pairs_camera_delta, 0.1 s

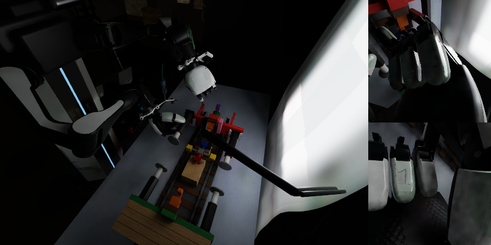R -8 9 754, 84 39 -38, 0 -69 -72, 28, tips 39 95 68, 40 41 73, 23 74 8, 39 72 -5, 53 72 -17. L 56 -122 730, -26 52 81, 58 76 -30, 38, tips 28 -104 73, 31 -40 75, 20 -74 9, 32 -73 -5, 47 -73 -20. Camera 679, 0 -68 -73

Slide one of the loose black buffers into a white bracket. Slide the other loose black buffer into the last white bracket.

R: position x=+0 y=+4 z=+3 rotation rx=+0.2 ry=+0.0 rz=+0.1 grip=-28 thumb thumb_x=+0 thumb_y=+0 thumb_z=+0 index index_x=+0 index_y=+0 index_z=+0 middle middle_x=+0 middle_y=+0 middle_z=+0 ring ring_x=+0 ring_y=+0 ring_z=+0 little little_x=+0 little_y=+0 little_z=+0 | L: position x=+0 y=+0 z=+0 rotation rx=+0.1 ry=+0.0 rz=+0.0 grip=+5 thumb thumb_x=+0 thumb_y=+0 thumb_z=+0 index index_x=+0 index_y=-1 index_z=+0 little little_x=+0 little_y=+0 little_z=+0
